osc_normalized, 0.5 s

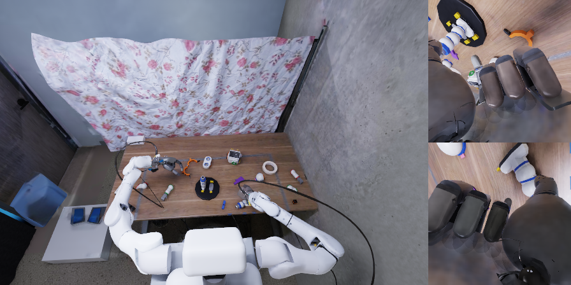R 392 -245 81, 11 -42 -90, -92 -38 7, 50, tips -49 -126 238, -51 -189 243, -20 -140 138, -1 -142 133, 16 -149 128. L 556 201 188, -50 -42 -76, 87 -22 -45, 46, tips -90 134 213, -89 194 219, -43 152 124, -25 150 119, -8 162 111. Camera -118 13 1284, 65 -4 -76, -6 -100 1

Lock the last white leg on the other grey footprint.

[0.014, -0.011, -0.097, -0.069, -0.004, 0.030, -0.05, 0.000, 0.000, 0.000, 0.000, 0.000, 0.000, 0.000, 0.000, 0.000, 0.000, 0.000, 0.000, 0.000, 0.000, 0.000, 0.000, 0.000, 0.000, 0.000, 0.000, 0.000, -0.05, 0.000, 0.000, 0.000, 0.000, 0.000, 0.000, 0.000, 0.000, 0.000, 0.000, 0.000, 0.000, 0.000, 0.000, 0.000]
